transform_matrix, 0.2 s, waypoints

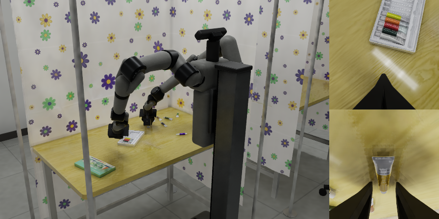R 502 -4 15, 27 -23 -93, 65 76 0, 30. L 306 319 84, 50 -40 -77, -63 -78 0, 0. Camera -1088 1146 823, 73 -59 -34, -63 -78 0
right matrix: -0.711 0.648 0.273 0.502 0.605 0.761 -0.234 -0.004 -0.359 -0.001 -0.933 0.015; gripper: 0.030
left matrix: 0.595 -0.628 0.502 0.306 -0.483 -0.778 -0.401 0.319 0.642 -0.004 -0.766 0.084; gripper: 0.000

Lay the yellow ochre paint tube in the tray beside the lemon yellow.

right matrix: -0.711 0.649 0.272 0.502 0.606 0.761 -0.232 -0.003 -0.357 0.000 -0.934 0.014; gripper: 0.003
left matrix: 0.592 -0.635 0.496 0.306 -0.493 -0.772 -0.401 0.320 0.638 -0.007 -0.770 0.084
